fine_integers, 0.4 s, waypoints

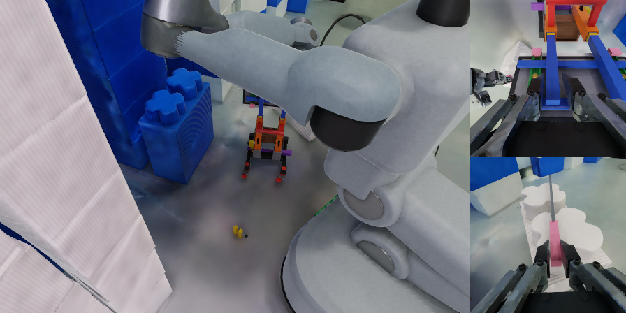R 385 -395 224, 78 -37 -50, -43 -90 0, 16. L 373 -133 368, 30 -36 -88, 76 65 0, 27. Camera -143 566 1000, 50 -44 -75, -66 -75 0
38492,-39536,22429,24799,-5602,14373,1600,37290,-13291,36816,11213,24400,-2794,2657

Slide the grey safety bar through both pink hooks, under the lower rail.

38344,-39775,22417,24758,-5691,14325,0,37222,-13397,36804,11301,24370,-2821,0
